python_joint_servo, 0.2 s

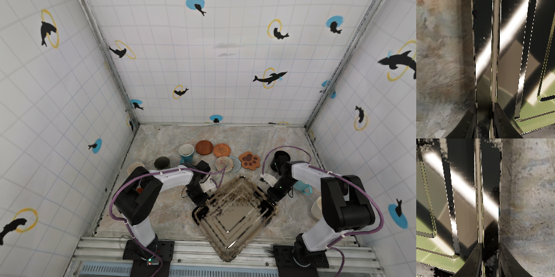R joints 8 95 50 -50 -16 -33, 230 -228 23, -12 25 -96, 62 -73 -27, 15. L joints -37 100 55 -46 17 13, 197 99 20, -18 -24 -96, -73 -62 29, 15. Camera -124 46 864, 66 3 -75, 4 -100 -1
right.servo_j([0.137, 1.662, 0.877, -0.881, -0.280, -0.582])
right.gripper.move(0.015)
left.servo_j([-0.654, 1.744, 0.962, -0.794, 0.300, 0.233])
left.gripper.move(0.015)

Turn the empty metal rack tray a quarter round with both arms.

right.servo_j([0.176, 1.725, 0.961, -0.922, -0.273, -0.651])
right.gripper.move(0.000)
left.servo_j([-0.695, 1.602, 0.835, -0.716, 0.259, 0.042])
left.gripper.move(0.000)
